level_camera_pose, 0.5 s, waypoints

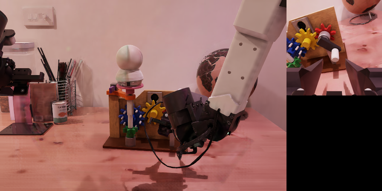R 101 254 665, 4 33 94, 95 27 -13, 45. L -288 135 582, 1 57 82, -100 0 2, 30. Camera 350, 0 23 97, 100 0 0
R525564416504533594595527487045 L428534396501557582400500502030

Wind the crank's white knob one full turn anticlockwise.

R526565419504533594595527486045 L428534396502557582400501501030
